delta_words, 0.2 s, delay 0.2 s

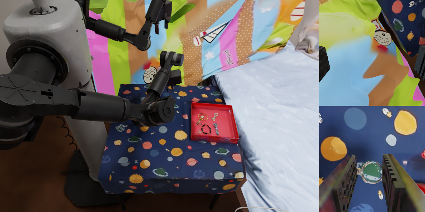R 63 756 916, 15 94 31, 98 -18 8, 22. L 15 507 1169, 0 100 2, -61 2 -79, 80. Camera 866, 0 70 71, 100 0 0

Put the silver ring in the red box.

R right 35 up 27 near 21 tipnear 2 cw 5 tipright 7 close 6 L right 0
